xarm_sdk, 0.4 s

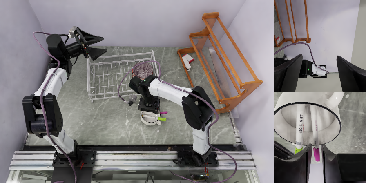R 241 -104 73, -1 -14 -99, 98 -18 2, 21. L 416 165 376, 50 -86 7, -2 7 100, 70. Camera -181 36 967, 52 -4 -85, -1 -100 4
right.set_servo_cartesian([241.2, -104.4, 72.9, 179.0, 8.0, 79.4])
right.set_gripper_position(196)
left.set_servo_cartesian([416.4, 165.2, 376.3, 86.1, 0.9, 30.0])
left.set_gripper_position(651)

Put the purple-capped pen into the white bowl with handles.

right.set_servo_cartesian([241.1, -107.5, 95.6, 179.3, 2.3, 79.6])
right.set_gripper_position(193)
left.set_servo_cartesian([416.4, 165.1, 376.2, 86.1, 1.0, 30.0])
left.set_gripper_position(645)
